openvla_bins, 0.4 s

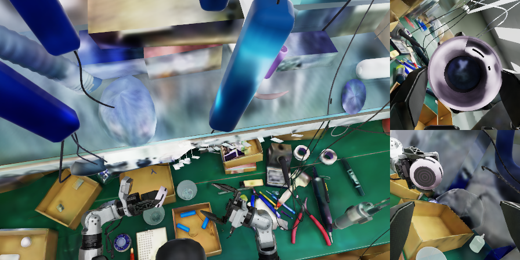R 43 206 830, -92 -38 0, 38 -92 -3, 82. L -111 208 848, 95 -29 -10, -6 13 -99, 64. Camera 1053, -2 -49 -87

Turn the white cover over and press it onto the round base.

109 123 130 148 114 116 255 146 121 127 122 155 118 163
